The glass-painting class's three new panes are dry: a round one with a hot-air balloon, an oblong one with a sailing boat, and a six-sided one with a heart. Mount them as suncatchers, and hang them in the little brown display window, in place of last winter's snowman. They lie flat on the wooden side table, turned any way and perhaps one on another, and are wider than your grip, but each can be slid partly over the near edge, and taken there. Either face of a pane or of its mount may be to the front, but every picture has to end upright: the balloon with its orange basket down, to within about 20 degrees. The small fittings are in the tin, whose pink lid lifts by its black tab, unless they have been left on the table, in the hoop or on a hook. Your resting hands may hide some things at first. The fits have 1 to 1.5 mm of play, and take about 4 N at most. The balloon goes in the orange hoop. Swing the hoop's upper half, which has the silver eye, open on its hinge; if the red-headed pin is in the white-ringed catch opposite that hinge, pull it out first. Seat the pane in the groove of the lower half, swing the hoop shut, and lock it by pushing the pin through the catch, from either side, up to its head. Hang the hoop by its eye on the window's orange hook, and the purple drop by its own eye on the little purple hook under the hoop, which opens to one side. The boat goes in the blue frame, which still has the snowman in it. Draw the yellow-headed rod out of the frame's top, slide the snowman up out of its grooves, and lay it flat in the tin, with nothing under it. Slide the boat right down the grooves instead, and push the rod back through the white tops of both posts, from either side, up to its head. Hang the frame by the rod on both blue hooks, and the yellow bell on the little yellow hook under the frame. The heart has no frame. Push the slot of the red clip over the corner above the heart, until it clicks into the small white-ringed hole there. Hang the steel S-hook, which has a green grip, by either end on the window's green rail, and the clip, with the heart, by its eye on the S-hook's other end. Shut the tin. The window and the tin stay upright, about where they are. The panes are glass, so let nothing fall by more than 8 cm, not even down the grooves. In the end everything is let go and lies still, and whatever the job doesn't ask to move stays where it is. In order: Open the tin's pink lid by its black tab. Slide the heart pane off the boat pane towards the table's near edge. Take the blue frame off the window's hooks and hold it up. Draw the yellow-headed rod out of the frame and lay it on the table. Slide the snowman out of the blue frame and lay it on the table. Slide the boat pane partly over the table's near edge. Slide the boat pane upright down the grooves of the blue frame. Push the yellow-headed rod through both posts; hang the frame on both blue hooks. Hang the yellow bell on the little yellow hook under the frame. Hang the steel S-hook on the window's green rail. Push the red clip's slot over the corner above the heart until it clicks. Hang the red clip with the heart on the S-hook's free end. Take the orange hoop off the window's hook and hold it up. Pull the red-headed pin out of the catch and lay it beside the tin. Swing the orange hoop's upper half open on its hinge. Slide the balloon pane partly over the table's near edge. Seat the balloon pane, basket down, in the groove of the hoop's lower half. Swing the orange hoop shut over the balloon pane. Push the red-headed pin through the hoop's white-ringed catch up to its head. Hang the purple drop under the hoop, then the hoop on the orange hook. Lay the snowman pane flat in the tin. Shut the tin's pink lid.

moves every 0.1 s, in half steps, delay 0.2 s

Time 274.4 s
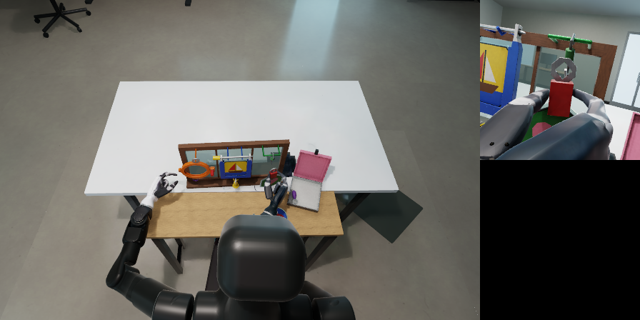C556 R533750399467473591594482529028e547784301 L434764400596493528472502596027e399763301

hold
hold
hold
hold
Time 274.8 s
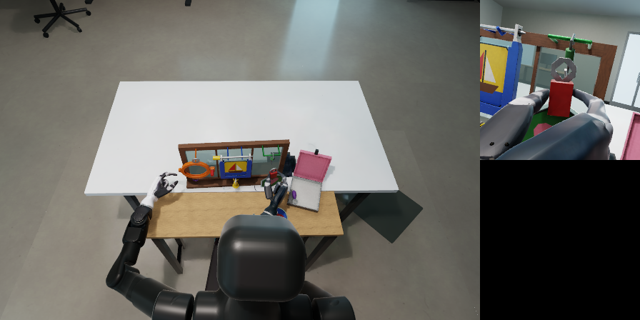C556 R533750399467473591594482529028e547784301 L434764400596493528472502596027e399763301

hold
hold
hold
hold
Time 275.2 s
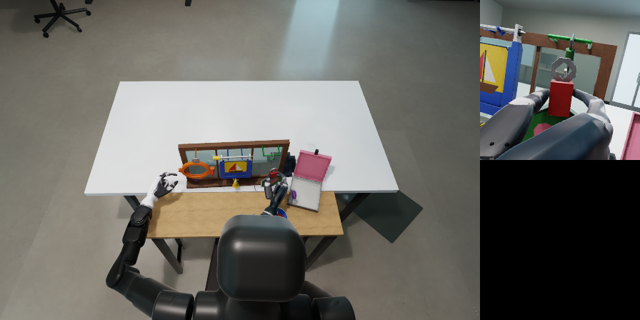C556 R533750399467473591594482529028e547784301 L434764400596493528472502596027e399763301

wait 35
R498500506
R498498513
R499500516497500501490
R497494512
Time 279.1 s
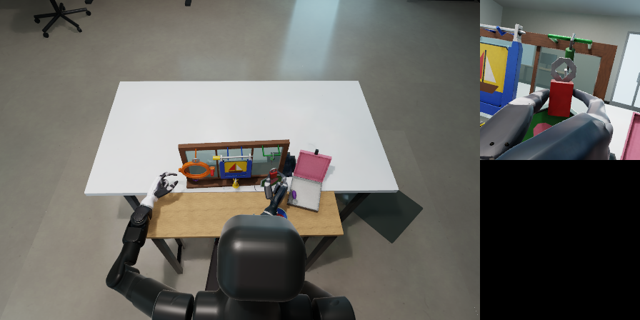C556 R533751400467475591594482528028e547783301 L434764400596493528472502596027e399763301

R494494513
R494496516499498502490
R496496517
R497494512
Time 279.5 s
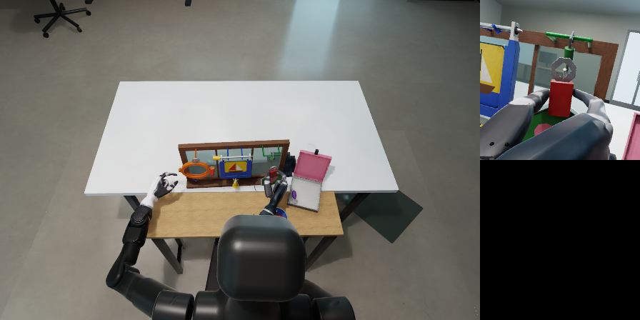C556 R533751402467475591594483529028e546782303 L434764400596493528472502596027e399763301

R497494508e488496504
R497498505e488498499
R494498501
R493498500
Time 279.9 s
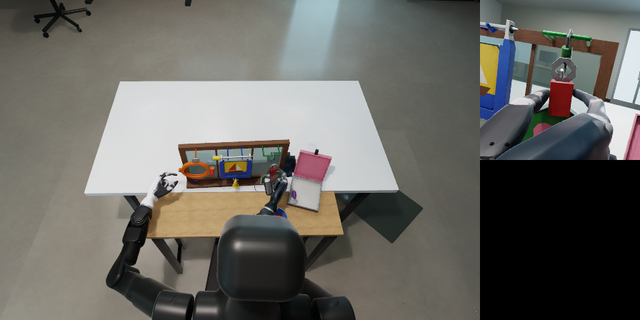C556 R534750404468475591594483529028e545782304 L434764400596493528472502596027e399763301

hold
hold
hold
hold
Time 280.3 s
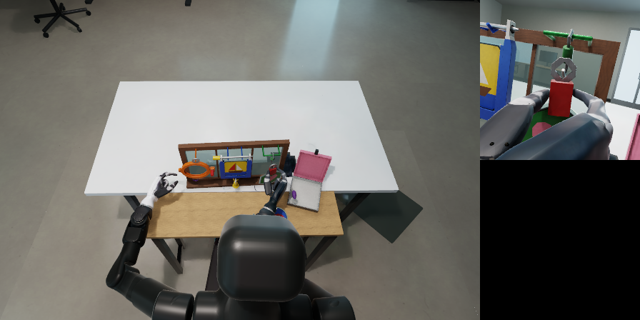C556 R533750404467475591594483529028e545782304 L434764400596493528472502596027e399763301

hold
hold
hold
hold
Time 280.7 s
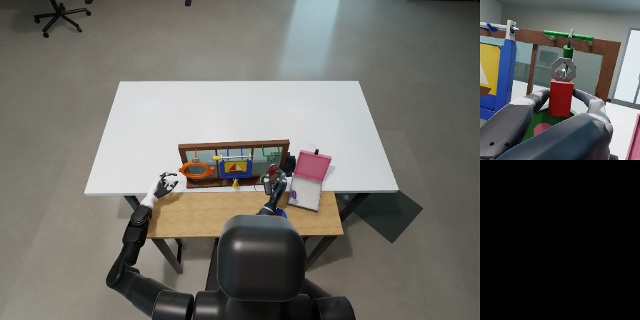C556 R533750404467475591594483529028e545782304 L434764400596493528472502596028e399763301

hold
hold
hold
hold
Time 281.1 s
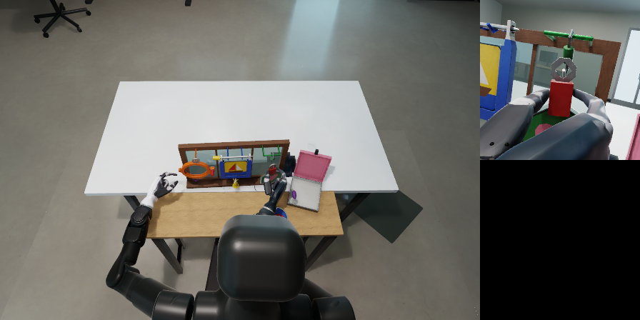C556 R533750404467475591594483529028e545782304 L434764400596493528472502596028e399763301

hold
hold
hold
hold
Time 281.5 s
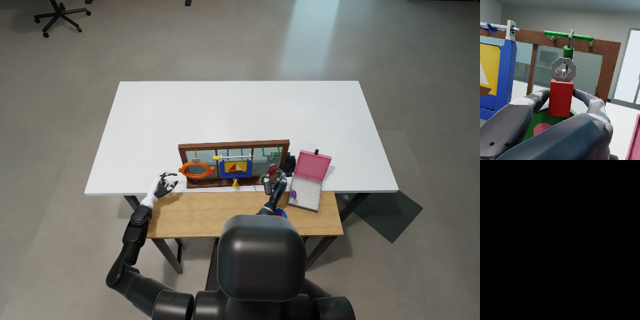C556 R533750404467475591594483529028e545782304 L434764400596493528472502596028e399763301

hold
hold
hold
hold
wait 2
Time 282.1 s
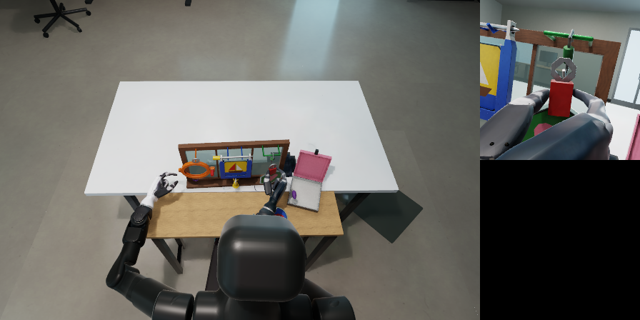C556 R533750404467475591594483529028e545782304 L434764400596493528472502596028e399763301

hold
hold
hold
hold
hold
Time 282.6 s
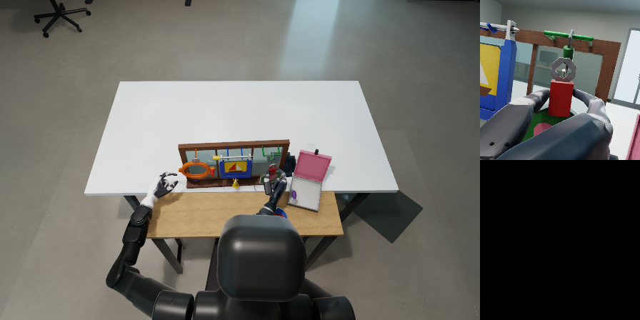C556 R533750404467475591594483529028e545781304 L434764400596493528472502596028e399763301

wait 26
R498500506501500503490
R499498512
R497496512
R497498512
R497504512
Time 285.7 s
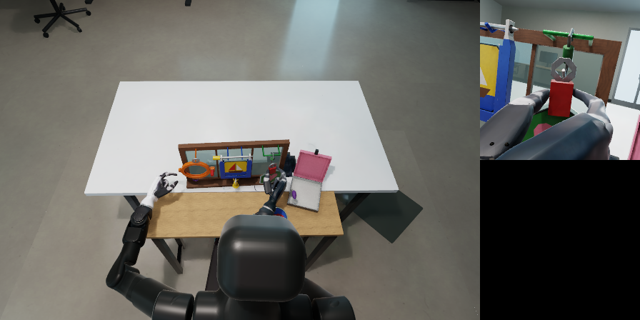C556 R533750405467475591594484529028e544781305 L434764400596493528472502596028e399763301

R497506512501498503490
R499508512
R499508512
R501508510
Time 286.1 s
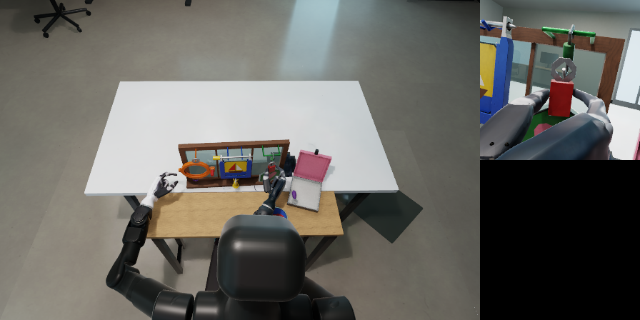C556 R532751407467474591594485530028e544780307 L434764400596493528472502596028e399763301

R500510507
R503512507
R503512507
R502506504
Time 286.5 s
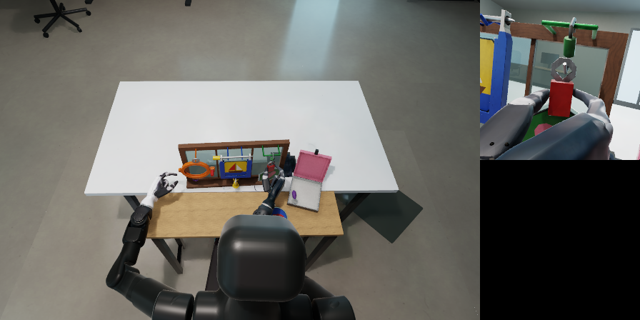C556 R531753409466474590594485531028e544779308 L434764400596493528472502596028e399763301

R503502502
R504500501
R504500501
R504500501
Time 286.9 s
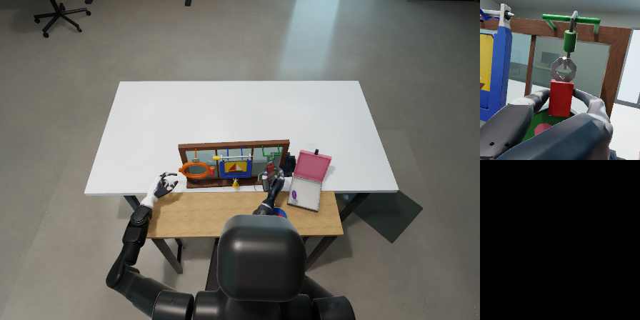C556 R532754409466474591594485531028e544779308 L434764400596493528472502596028e399763301

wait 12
R500506500
R503510499
R503514499
R503516499
R503518499
R504520501
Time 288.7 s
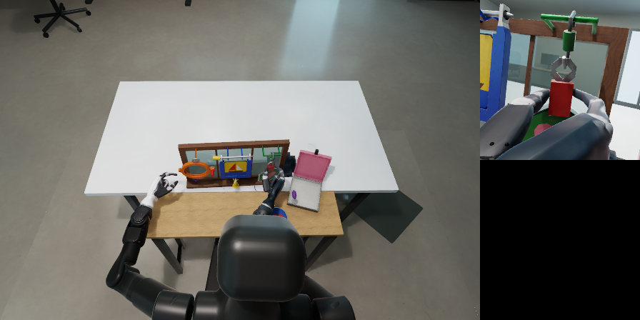C556 R532754409466473590594485530028e544779308 L434764400596493528472502596028e399763301

R504518501
R502518501
R500500500500500500490
hold
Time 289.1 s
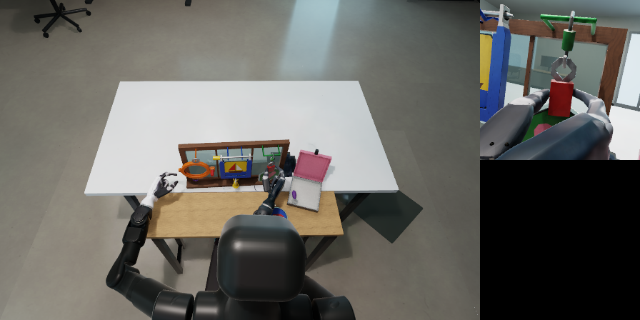C556 R532754409466471590594485530028e544779308 L434764400596493528472502596028e399763301

hold
R500506500
R500506500
R500506500
R500506500498500499519
R500504500500500500519
R500502500500500500515
R500500500500500500505
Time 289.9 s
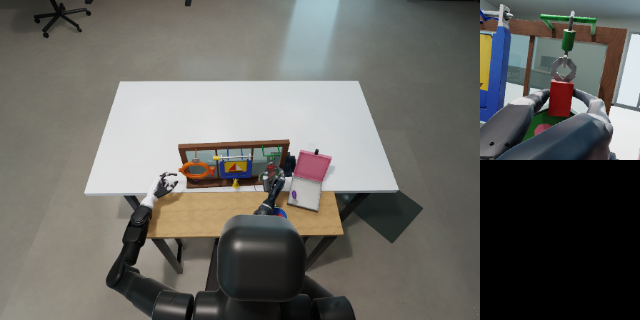C556 R532754409466471590594485530033e544779308 L434764400596493528472502596028e399763301

hold
hold
hold
hold
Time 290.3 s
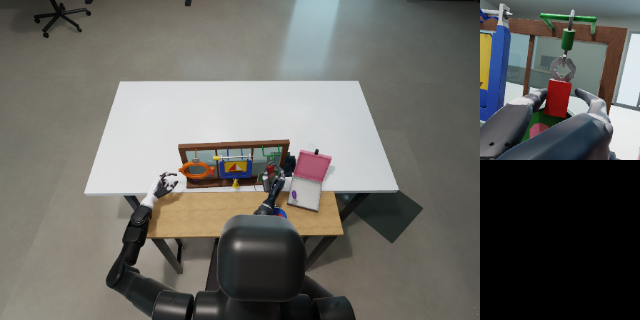C556 R532754409466471590594485530035e544779308 L434764400596493528472502596028e399763301

hold
hold
hold
hold
R506506484
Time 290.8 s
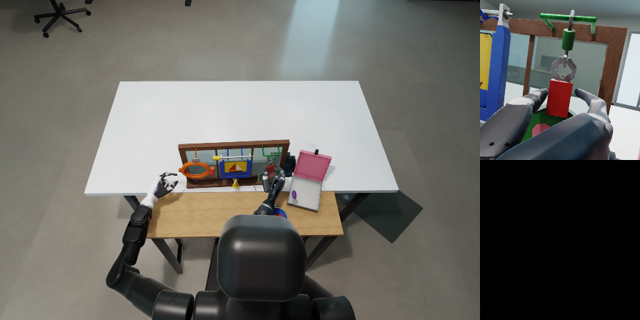C556 R532754409466471590594485530035e545780308 L434764400596493528472502596028e399763301

R512510467
R517516456
R519520457
R516518465
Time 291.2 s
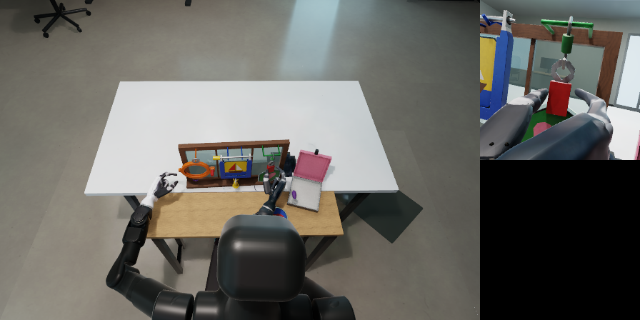C556 R534754405467470589594485530035e545781305 L434764400596493528472502596028e399763301

R513514473
R510510478
R508508481
R507508483
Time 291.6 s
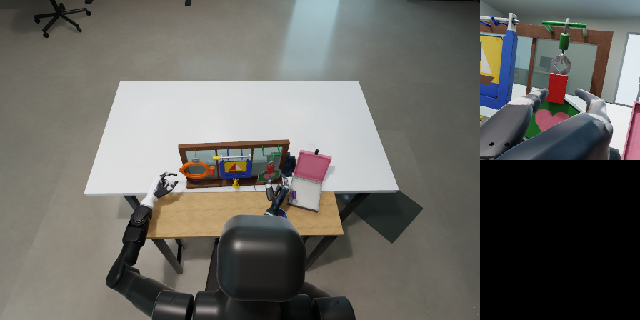C556 R536756400467470590594485530035e547784299 L434764400596493528472502596028e399763301

R505508482
R505506482
R504506486
R503506492
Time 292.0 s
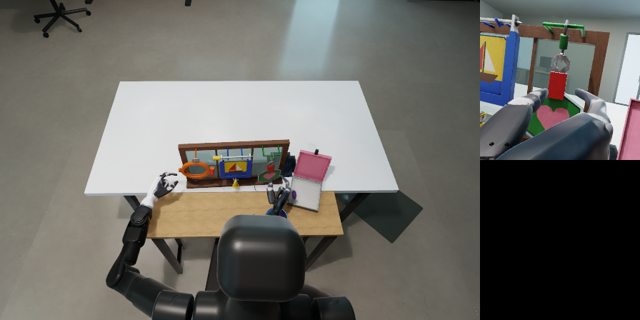C556 R537756396467470590594485530035e548786296 L434764400596493528472502596028e399763301

R499504497
hold
hold
hold
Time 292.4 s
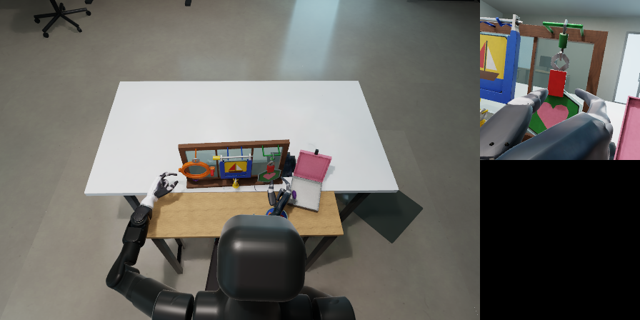C556 R537757396467471590594485530035e548786295 L434764400596493528472502596028e399763301

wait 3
L523496505
L542494509
L543494507
L539496507
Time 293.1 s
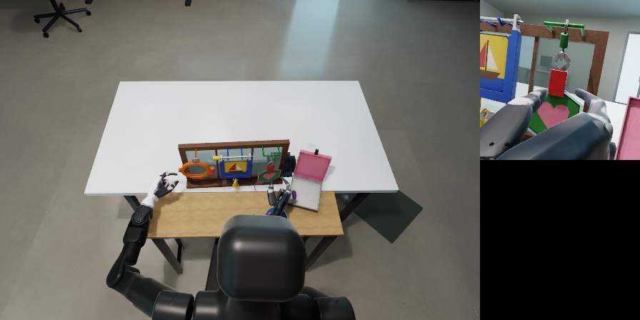C556 R537757396467471590594485530035e548786295 L436764400595493529471502596028e400764301

L532494507
L529492507
L527494506
L520496506
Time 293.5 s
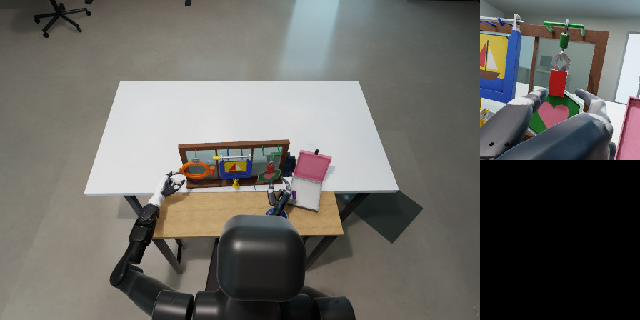C556 R537757396467471590594485530036e548786295 L442764401596492528472502596028e402765302

L518496505
L517496507
L518496505
L518498505
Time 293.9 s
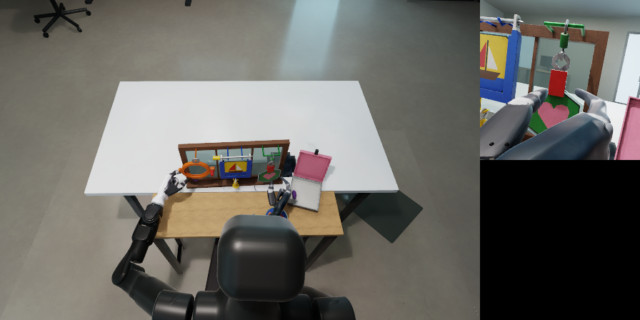C556 R537757396467471590594485530036e548786295 L445763402596492528472502596028e403766303

L511498505
L507498504
L503498502
L503498502
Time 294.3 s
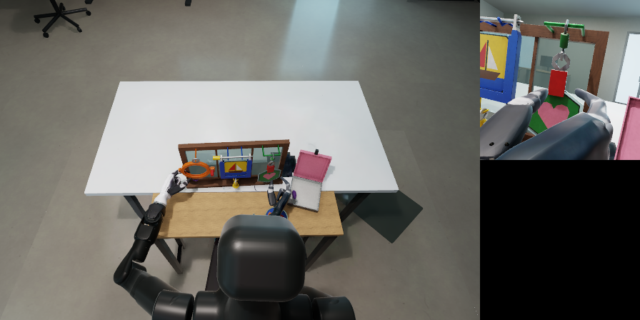C556 R537757396467471590594485530036e548786295 L447763402596492528472502596028e404766304

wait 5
L500500500500500500469
L500500500500500500469
L500500500500500500491
L500500500500500500492
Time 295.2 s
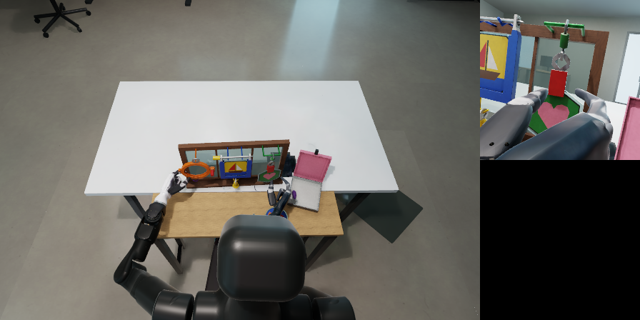C556 R537757396467471590594485530036e548786295 L448763403596493528472502596013e404766304

L500500500500500500492
L500500500500500500492
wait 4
L501494498
L502490497
L502484494
L502484494
